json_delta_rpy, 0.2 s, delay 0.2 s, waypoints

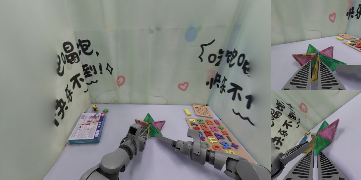R 297 -108 30, 57 78 -24, 41 -53 -75, 13. L 330 -30 50, 82 -40 -41, -44 -90 0, 20. Base. Camera -120 24 584, 87 0 -50, 0 -100 0

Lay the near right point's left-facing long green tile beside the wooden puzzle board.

{"right": {"position": {"x": 3.3, "y": 4.8, "z": -0.4}, "rotation": {"roll": -0.4, "pitch": 0.4, "yaw": 0.4}, "grip": 0.10}, "left": {"position": {"x": -0.9, "y": 1.3, "z": -3.3}, "rotation": {"roll": 0.4, "pitch": 0.5, "yaw": 0.1}}, "base": {"forward": -0.4, "left": 0.0, "turn_left": 0.0}}
